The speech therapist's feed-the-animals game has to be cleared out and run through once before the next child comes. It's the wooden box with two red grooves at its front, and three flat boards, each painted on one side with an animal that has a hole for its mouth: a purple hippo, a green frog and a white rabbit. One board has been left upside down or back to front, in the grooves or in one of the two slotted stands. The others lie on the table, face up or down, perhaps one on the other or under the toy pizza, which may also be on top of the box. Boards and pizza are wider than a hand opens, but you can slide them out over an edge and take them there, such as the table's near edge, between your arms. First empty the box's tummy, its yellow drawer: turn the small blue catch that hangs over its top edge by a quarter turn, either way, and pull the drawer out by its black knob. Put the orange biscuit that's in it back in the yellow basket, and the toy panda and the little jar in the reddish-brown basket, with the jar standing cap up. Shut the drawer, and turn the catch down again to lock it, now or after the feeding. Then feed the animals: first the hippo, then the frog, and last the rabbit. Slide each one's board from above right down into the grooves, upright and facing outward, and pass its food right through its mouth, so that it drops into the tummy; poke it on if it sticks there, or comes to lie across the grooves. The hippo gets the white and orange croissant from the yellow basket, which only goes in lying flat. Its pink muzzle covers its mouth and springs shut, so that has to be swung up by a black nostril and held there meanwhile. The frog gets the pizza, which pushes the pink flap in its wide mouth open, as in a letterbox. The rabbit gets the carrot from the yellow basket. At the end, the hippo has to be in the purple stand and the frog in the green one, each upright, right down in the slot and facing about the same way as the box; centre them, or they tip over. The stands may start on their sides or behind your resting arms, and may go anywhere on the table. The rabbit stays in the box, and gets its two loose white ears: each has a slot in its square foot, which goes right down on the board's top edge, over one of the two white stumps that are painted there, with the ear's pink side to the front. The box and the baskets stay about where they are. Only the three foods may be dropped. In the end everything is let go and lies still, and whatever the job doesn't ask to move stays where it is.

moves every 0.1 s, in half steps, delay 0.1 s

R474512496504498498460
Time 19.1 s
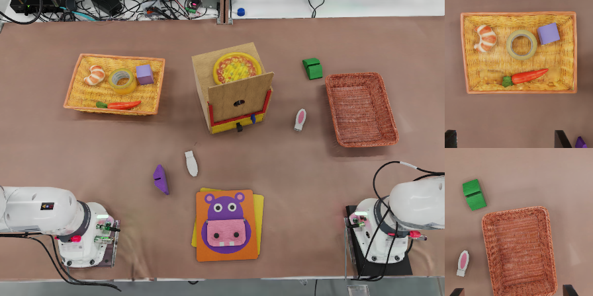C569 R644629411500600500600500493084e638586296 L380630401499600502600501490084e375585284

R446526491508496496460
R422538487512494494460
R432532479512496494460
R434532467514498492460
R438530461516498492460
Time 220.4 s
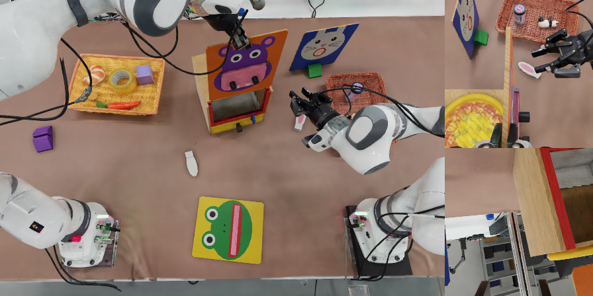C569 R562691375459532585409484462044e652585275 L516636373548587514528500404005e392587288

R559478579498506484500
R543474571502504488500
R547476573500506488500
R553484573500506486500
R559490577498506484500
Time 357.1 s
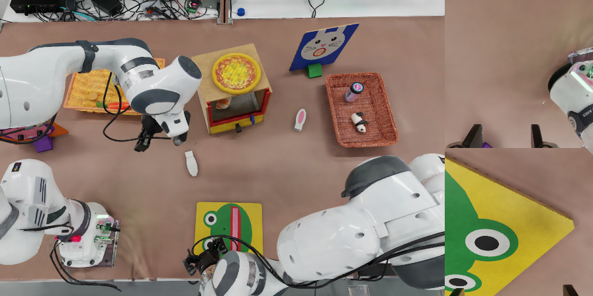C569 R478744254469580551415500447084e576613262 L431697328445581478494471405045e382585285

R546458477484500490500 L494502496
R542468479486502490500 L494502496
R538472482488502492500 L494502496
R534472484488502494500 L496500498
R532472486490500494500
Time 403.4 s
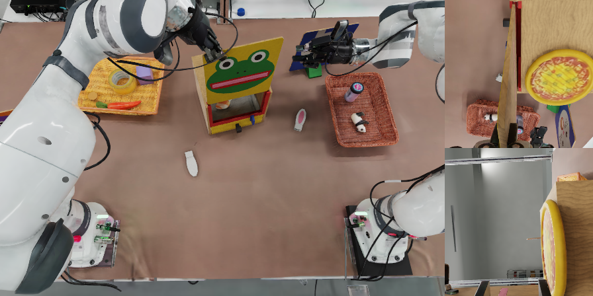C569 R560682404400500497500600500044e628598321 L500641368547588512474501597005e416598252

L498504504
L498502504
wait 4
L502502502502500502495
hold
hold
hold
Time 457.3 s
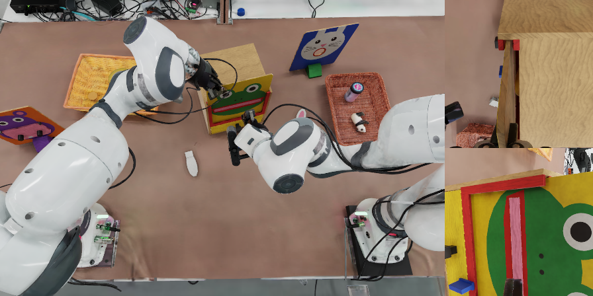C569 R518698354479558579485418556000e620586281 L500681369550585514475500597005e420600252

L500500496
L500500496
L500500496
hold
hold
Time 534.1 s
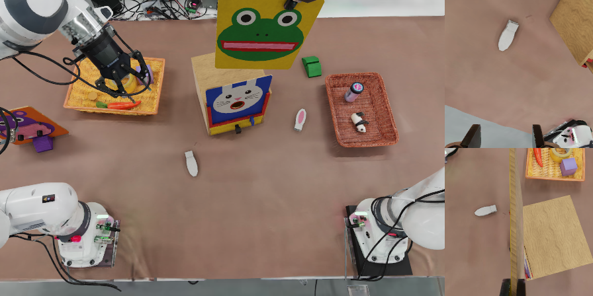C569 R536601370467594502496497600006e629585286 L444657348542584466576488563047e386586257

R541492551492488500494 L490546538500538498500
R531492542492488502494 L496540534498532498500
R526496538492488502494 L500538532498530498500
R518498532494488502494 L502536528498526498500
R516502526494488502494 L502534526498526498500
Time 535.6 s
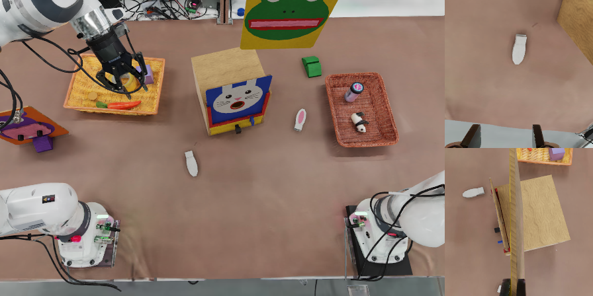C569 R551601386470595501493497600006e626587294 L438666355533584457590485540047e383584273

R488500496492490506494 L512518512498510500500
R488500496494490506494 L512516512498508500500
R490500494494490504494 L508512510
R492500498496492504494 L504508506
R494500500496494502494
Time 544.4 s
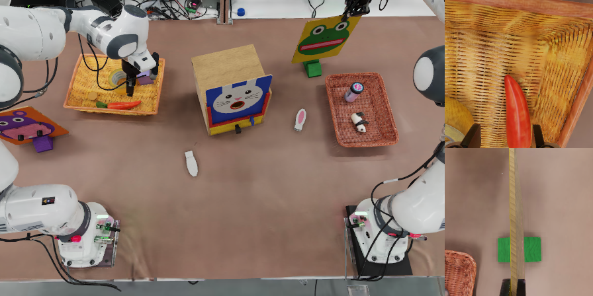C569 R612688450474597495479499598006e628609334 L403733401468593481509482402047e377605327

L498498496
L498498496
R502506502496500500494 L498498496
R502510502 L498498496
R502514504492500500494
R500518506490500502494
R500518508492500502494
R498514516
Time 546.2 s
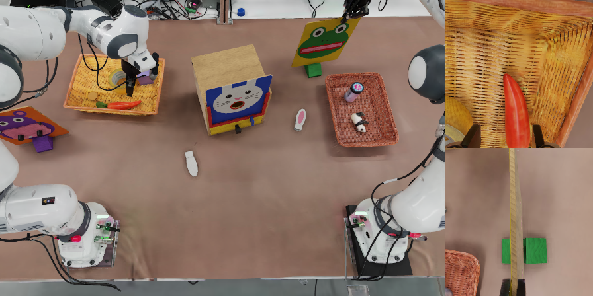C569 R613691450473596490479504598006e629613337 L403733401468593480509482402047e377605327

hold
R502494498
R502494498
R502494498
R502494498
R502494498
R502496496
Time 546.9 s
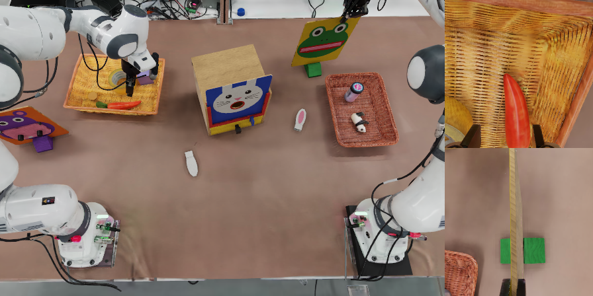C569 R612691451473596491479504598006e629614338 L403733401468593480509482402047e377605327

R500496496
R500496496
R500498494
R500500494
R500502492
R500502490
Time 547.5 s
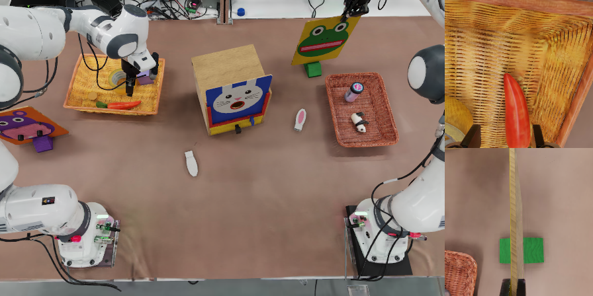C569 R612690451473596491479503598006e629613337 L403733401468593480509482402047e377604327

R500504490
R498502490
R498502492
R498502494
R498504494
R498504494
R498504496
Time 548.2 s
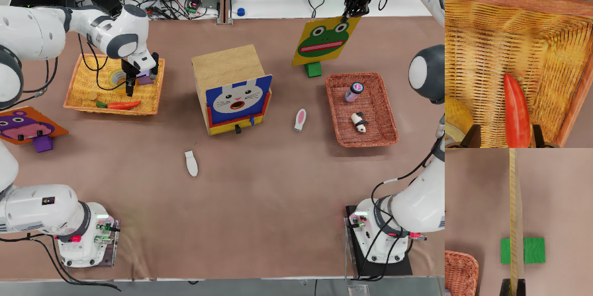C569 R613690450473596491480503598006e629613337 L403733401468593480509482402047e377604327

R498502496
hold
hold
hold
hold
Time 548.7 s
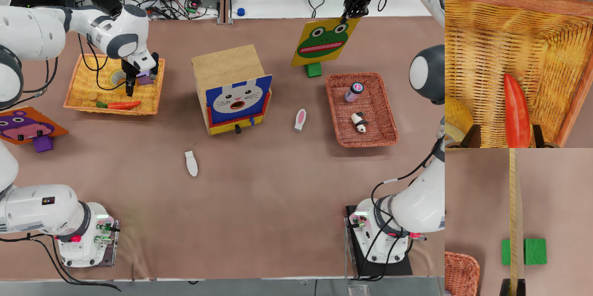C569 R612690449473596491480504598006e629612337 L403733401468593480509482402047e377604327

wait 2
R502506502
R502512502
R502516502
R502520500
R500520502
R500522500
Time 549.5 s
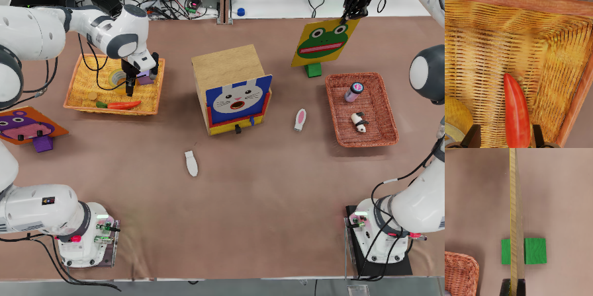C569 R612692449473596491480503598006e628612336 L403733401468593480509482402047e377604327

R500522500
R500522502
R500516502
R500512502
R500508504
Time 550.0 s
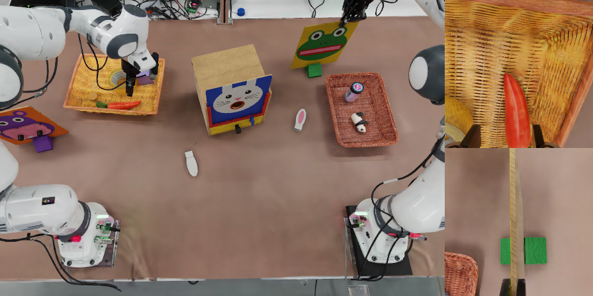C569 R613695449473596491481504598006e628612336 L403733401468593480509482402047e377604327

R500506504
R498506504
R498506504
R498506504
R498506504
R500506504
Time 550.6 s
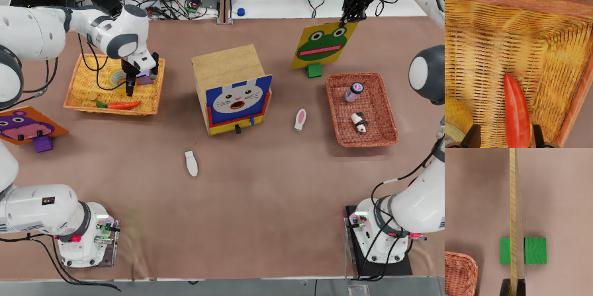C569 R613695449473596491480503598006e628612336 L403733401468593480509482402047e377604327

R500506504
R500504504
R500502504
R498500504
R498498504
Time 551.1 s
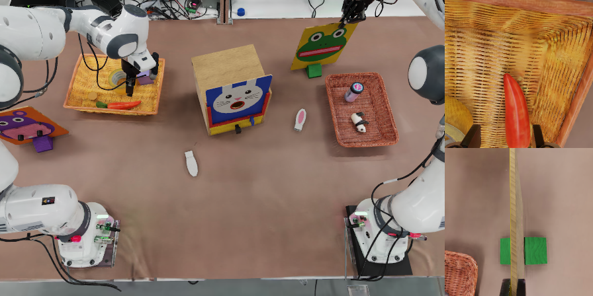C569 R613696449474596491479504598006e628613337 L403733401468593480509482402047e377604327

R498496504
R500496506
R500502506
R500510504
R500512504
R500516504
R500518504
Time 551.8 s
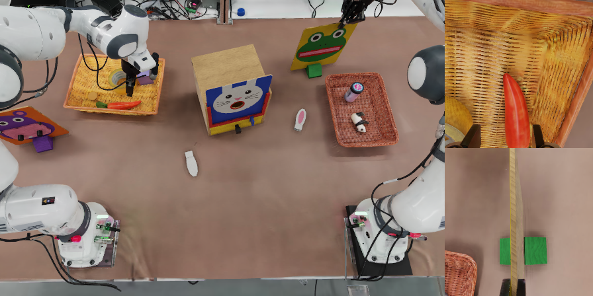C569 R612697449474596491479504598006e628613337 L403733401468593480509482402047e377604327

R500514502
R500514502
R500514502
R500514502
R500514502
R500514502
R500514502
R498514500
R498514500
R496512498
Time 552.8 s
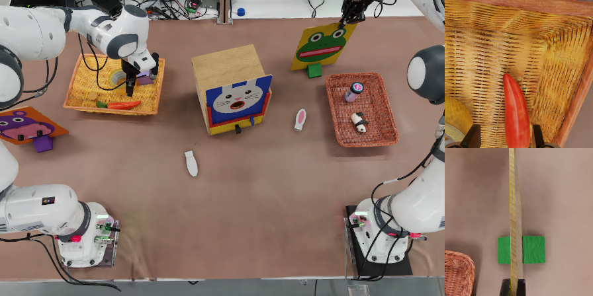C569 R613697450473596491479503598006e628613337 L403733401468593480509482402047e377604327

R496512498
R496512498
R496512496
R496512496
R496512496498500500534 L492524496
R496512496498500500534 L484548490
R496512496498500500534 L478570488
R498506496498500500523 L476584490
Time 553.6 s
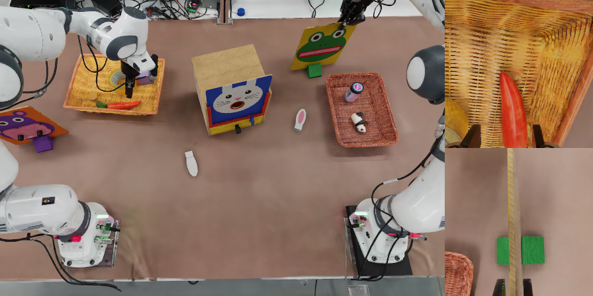C569 R612700450473596491479503598029e628614338 L401736398468592479510481402047e376605327

R500494494498500500511 L478594496
R502482496 L480598498
R508456498 L486588502
R514438500 L492574506
R518428498 L496558510
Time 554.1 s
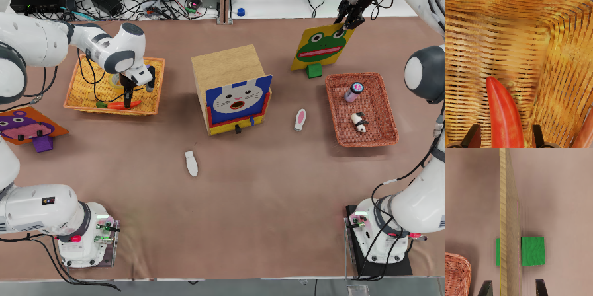C569 R612699451473596491479503598040e628615338 L396748395468592478510481402047e375607330

R516442494 L500542514
R516452492 L504530514
R514462492 L506524516
R514466492 L506522516
R514466492 L506522516
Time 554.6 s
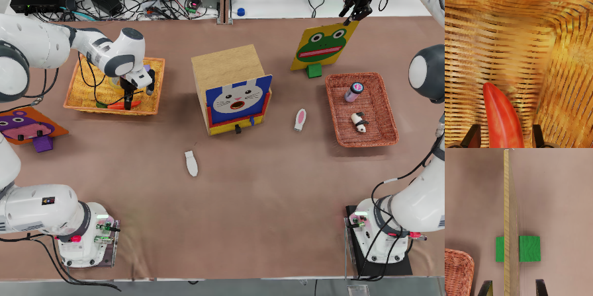C569 R614691452472596492479502598040e630614338 L395751394468592478510481402047e375609331

R514468492496502498500 L506522514
R514470492496502496500 L506522512
R512472492494502496500 L506518508
R512472492494502496500 L504510508
R512476492494504496500 L502504508
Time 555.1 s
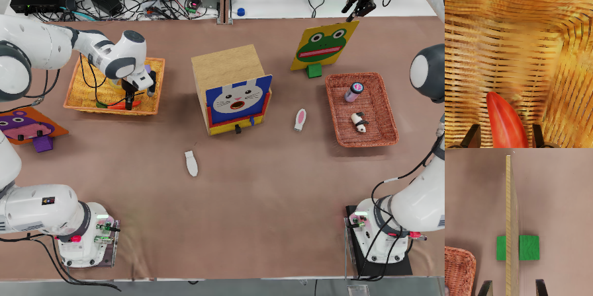C569 R615686452472596492478502597040e630614338 L396754395468592480509482402047e374610333

R512484494496504496500 L502500508
R512492494496504496500 L502500506
R510494492494504496500
R510494492494504496500
R510494492494504496500
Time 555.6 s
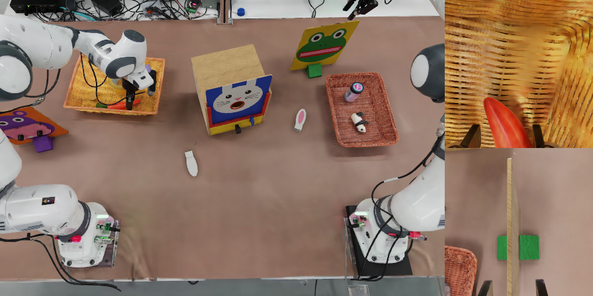C569 R615685452472596492478502598040e631614338 L396754397468593481509483402047e374611333

R508496496496502496500
R508498498
R506502500
R506504502
R504506502
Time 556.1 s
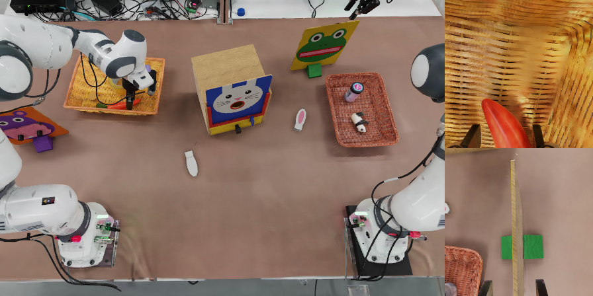C569 R616684451472596490479504598040e631614338 L396754397468593481509483402047e374611333

R504506502
R504506502
R502504502
hold
hold
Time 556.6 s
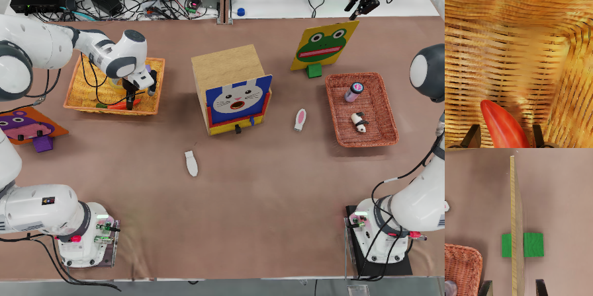C569 R616685451473596490479504598040e631614338 L396754397468593480509482402047e374611333

hold
L498500500500500500460
L498500500500500500460
L498500500500500500460
L498500498500500500468
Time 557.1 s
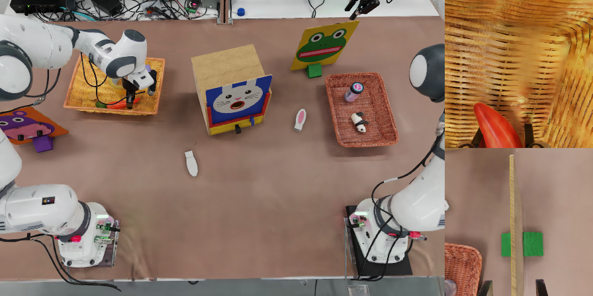C569 R616685451473596490479504598040e631614339 L396754397468593480509482402028e374611333

L498500498500500500476
L498500498500500500476
L498500498500500500476
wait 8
R492476480496490502518 L502486500
R484454462494480504518 L506472502
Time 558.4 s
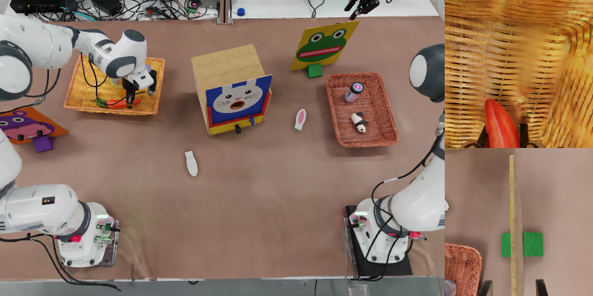C569 R616685451473596489479505598040e631614338 L396754397468593480509482402024e374611333

R479438452492474506517 L508464504
R471436440492464508506 L512446506
R467444430492458510500 L516428510
R475462444494464510500 L514432508
R473488440496464512500 L514414506
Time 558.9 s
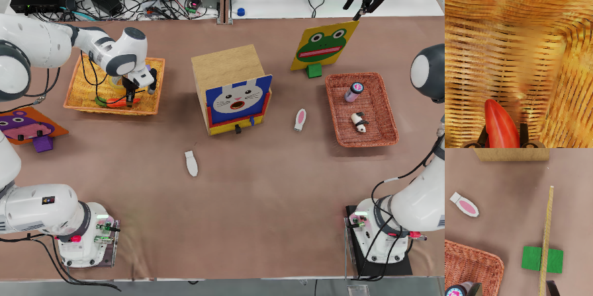C569 R610676440474594478461511591057e630613337 L397750397467592480509482402024e374609332

R471512434496462512500 L512400502
R473520436496466512500 L510404500
R469534426494466512500 L516402486500498498490
R467540418494464512500 L524404472500496496490
R467544416496464512500 L528410460500494496490
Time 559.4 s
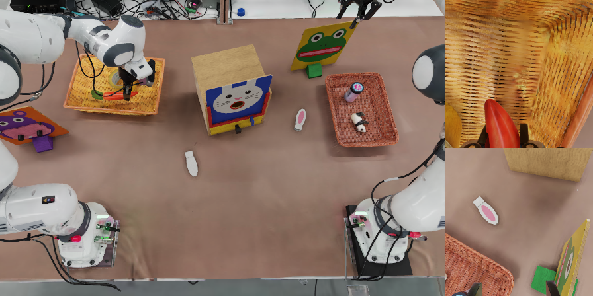C569 R605680431474591468443512581057e629611335 L399737397468592480510482402024e375604326

R467552418498466512500 L537426438502490496490
R469556420500468512500 L543442421502488496490
R471560422500468514500 L547454407504484496490
R481542438502476510500 L535464424504486498490
R483544442502478510500 L535466426506484496490
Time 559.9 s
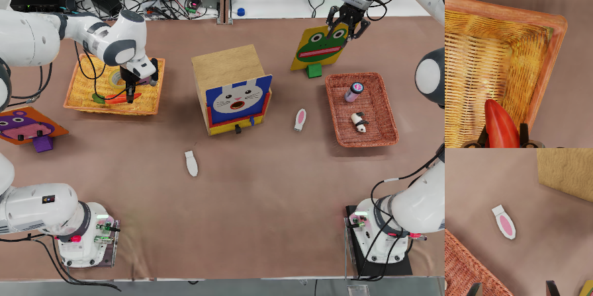C569 R599690420477589460429512569057e627607332 L406730388471593477515480403024e377598319

R481550442502478510500 L541468426508482494490
R479558438502476512500 L549468421508478494490
R485546450504480510500 L537470438510482496490
R485552450504482510500 L539470436510482496490
R487556450504480510500 L543470433510480494490
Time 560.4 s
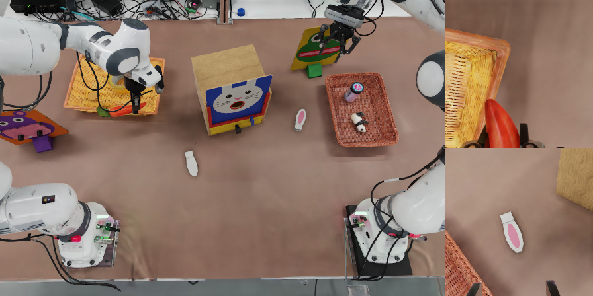C569 R595701411478586455420511559057e625606330 L414727374475593474524480405024e379593310

R485564446504478510500 L551470423510476494490
R489548454504484508500 L539472440510482496490
R489552456504484508500 L539472440512480498490
R489556456504482510500 L545474437512478496490
R487568452504480510500 L555474429510474496490
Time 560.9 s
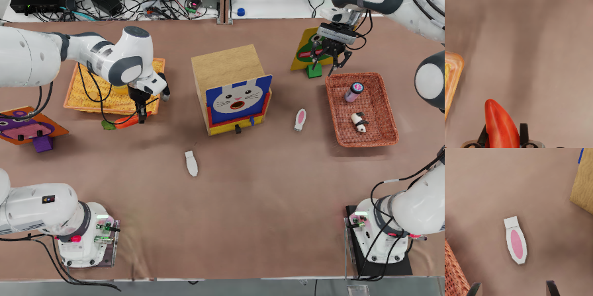C569 R592712404480585451414508550057e624606329 L422725362481594471535479409024e382590302

R490554462504484508500 L541476444510480496490
R490560462504484508500e510492494 L543476443512478498490
R490566464504484508500e512498500 L549478441512474496490
R488578462504482510500 L557480431510468496490
R494564470504486510500 L543480449510476498490
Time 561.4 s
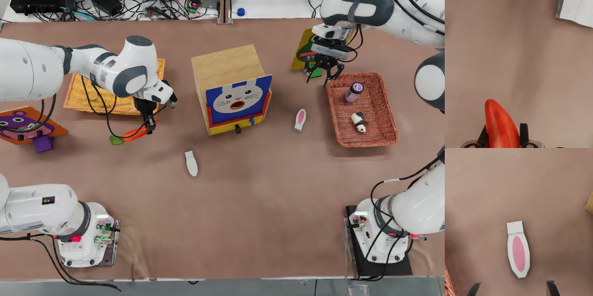C569 R589722398482585450410506542057e623606329 L430724351486594469545478414024e384588296

R496570470502486510500 L545482449512474498490
R494574470502486510500 L551484447512470498490
R492584466502484510500 L561486437510464496490
R494568474502488508500e518514518 L545486453510472498490
R498546484504492506500e524508514 L547488455510472498490
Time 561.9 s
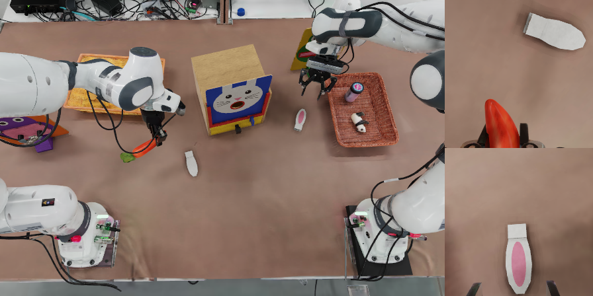C569 R587734391484584447406504534057e623608331 L440724339492594466559477422024e386586289

R500522496504496506500 L553488453510468498490
R506506502504500506500 L561490447510464498490
R506502502 L567492441510460500490
R504502502 L569494441510458500490
L563494449508460500490
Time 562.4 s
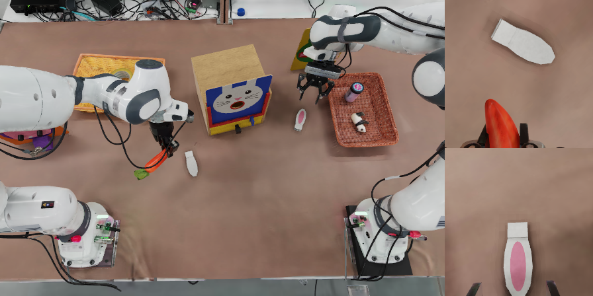C569 R587738391484583447405502532057e625610333 L450724328498593465573477435024e388586285

R502502496e522496500 L563498453508460500490
R504500494e524496500 L567500453506458502490
R502496496 L560500461506460500490
R504496498 L569506459506460500490
R502496500 L577512459504460500490
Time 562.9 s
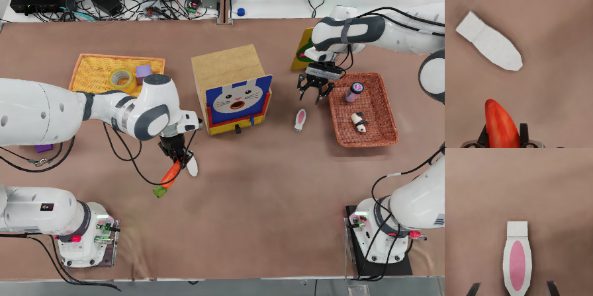C569 R587739390482584448405499531057e628609334 L462726316505594465587479456024e390586283

R500496498 L579516459502460500490
R498496498 L589522457498460498490
R498496498e516500502 L595526457496460498490
Re518500502 L601530457494460498490
L605532457492462498490
